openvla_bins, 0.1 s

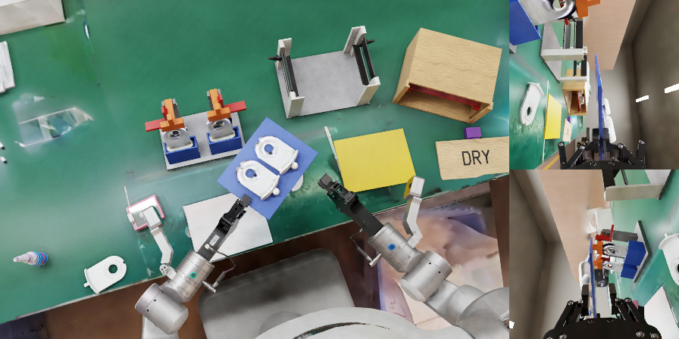R 146 28 912, -70 -69 19, 1 25 97, 23. L -19 63 896, 60 -78 19, -1 -24 -97, 4. Camera 1036, 0 -23 -97

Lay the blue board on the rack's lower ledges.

125 129 126 129 127 124 88 128 128 128 128 128 128 0
